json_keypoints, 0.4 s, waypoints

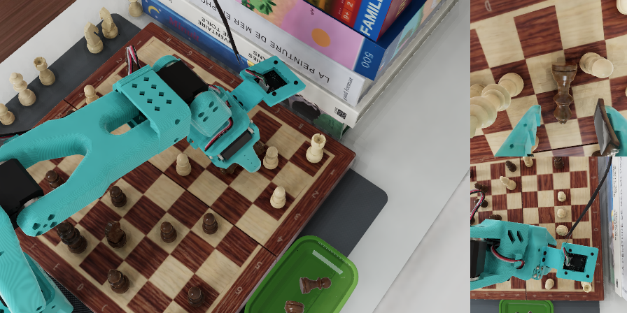R 255 -46 61, 33 -4 -94, -19 -98 -3, 27. Camera 51 -206 555, 35 29 -89, 64 -77 1
{"arm": {"points": [215.1, -41.7, 173.9, 259.1, -23.2, 61.3, 250.1, -69.3, 60.0]}}

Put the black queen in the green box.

{"arm": {"points": [208.8, -39.3, 147.1, 256.3, -20.7, 35.8, 247.1, -67.8, 34.4]}}
